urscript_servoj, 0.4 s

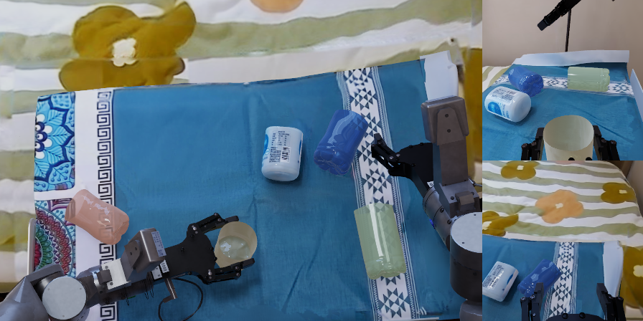R joints -7 13 2 -125 6 62 6, 470 -243 173, 81 9 -58, 12 -99 1, 70. L joints -50 45 109 -83 -52 -39 -14, 362 5 68, 26 -96 -14, -97 -26 -1, 61. Camera 105 20 1121, 34 -3 -94, -8 -100 0
servoj([-0.1220, 0.2286, 0.0379, -2.1851, 0.1042, 1.0735, 0.1092]) # right
rq_move(0) # right
servoj([-0.8760, 0.7853, 1.8988, -1.4469, -0.9126, -0.6782, -0.2434]) # left
rq_move(34) # left

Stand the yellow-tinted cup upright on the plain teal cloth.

servoj([-0.9215, 0.8988, 1.8977, -1.5674, -0.9169, -0.6481, -0.2667]) # left
rq_move(0) # left
